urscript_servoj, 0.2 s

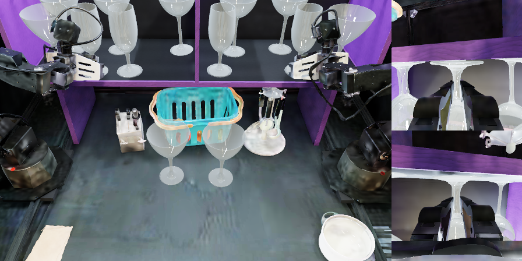R joints 4 -43 54 -76 78 98, 188 -281 288, 93 24 -26, -26 97 -3, 8. L joints -11 -42 53 75 83 -97, 176 285 285, 93 -25 -26, 27 96 4, 4. Camera -635 2 745, 75 0 -66, 1 -100 1
servoj([0.0723, -0.7434, 0.9384, -1.3341, 1.3557, 1.7029]) # right
rq_move(222) # right
servoj([-0.1887, -0.7357, 0.9299, 1.3090, 1.4503, -1.7007]) # left
rq_move(239) # left

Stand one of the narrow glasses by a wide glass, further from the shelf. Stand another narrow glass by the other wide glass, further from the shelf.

servoj([0.0736, -0.7465, 0.9171, -1.3341, 1.3631, 1.6999]) # right
rq_move(255) # right
servoj([-0.1887, -0.7411, 0.9098, 1.3120, 1.4546, -1.7007]) # left
rq_move(255) # left
